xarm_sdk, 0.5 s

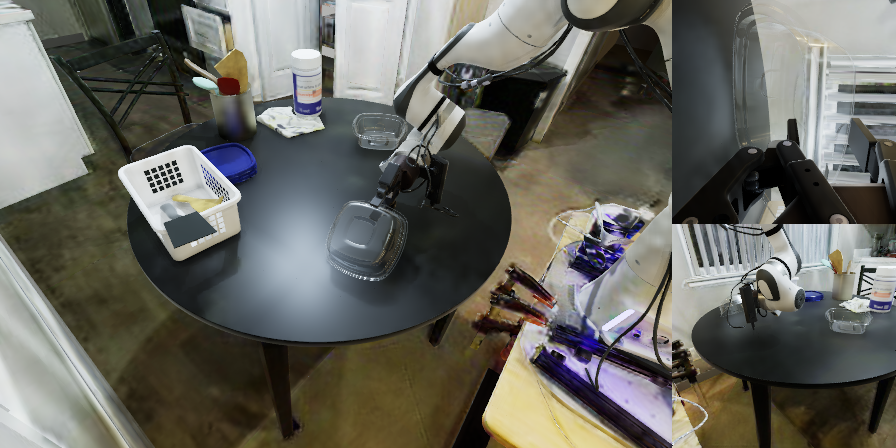R 505 136 106, -11 99 -12, -1 12 99, 43. Camera 212 675 639, 43 -58 -69, -79 -61 2
arm.set_servo_cartesian([504.6, 136.0, 106.4, 97.0, -0.4, -173.8])
arm.set_gripper_position(413)

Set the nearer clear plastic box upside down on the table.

arm.set_servo_cartesian([504.3, 135.9, 55.9, 120.7, -0.2, -172.6])
arm.set_gripper_position(812)
